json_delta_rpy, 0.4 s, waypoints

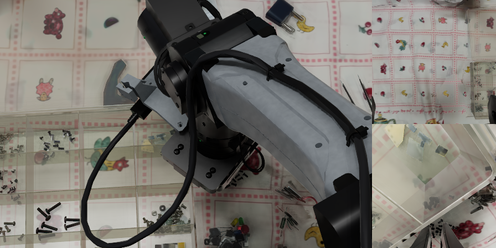R 264 -92 30, -2 -1 -100, 76 -65 -1, 12. L 276 278 294, 45 1 -89, 0 -100 -2, 98. Camera 15 -52 825, 34 -1 -94, -4 -100 0

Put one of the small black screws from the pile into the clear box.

{"right": {"position": {"x": 2.5, "y": -3.9, "z": -19.7}, "rotation": {"roll": 0.2, "pitch": -0.3, "yaw": -1.5}, "grip": 0.13}, "left": {"position": {"x": 0.2, "y": 0.0, "z": 0.2}, "rotation": {"roll": 0.0, "pitch": -0.1, "yaw": 0.0}}}
